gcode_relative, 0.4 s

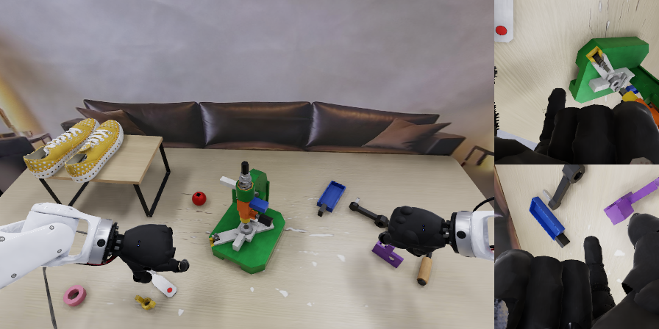R 423 -372 117, 18 -18 -97, -72 -70 -1, 33, tips -46 -124 197, -25 -162 197, -42 -128 96, -29 -131 86, -8 -124 83. L 366 175 105, -2 -5 -100, 34 -94 4, 61, tips -36 112 205, -23 184 193, -28 134 93, -16 135 89, 2 128 78. Camera 83 -17 686, 72 1 -69, 1 -100 -1

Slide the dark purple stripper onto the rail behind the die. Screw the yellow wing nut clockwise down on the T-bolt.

T1 G91 G1 X0.0 Y0.0 Z0.0 A0.0 B0.0 C0.0 S36.0
T2 G91 G1 X-18.4 Y20.6 Z-9.5 A1.0 B-0.8 C-16.4 S69.0
T2 M100 (thumb) -2.3 -2.4 0.0
T2 M100 (index) -1.5 2.0 0.5
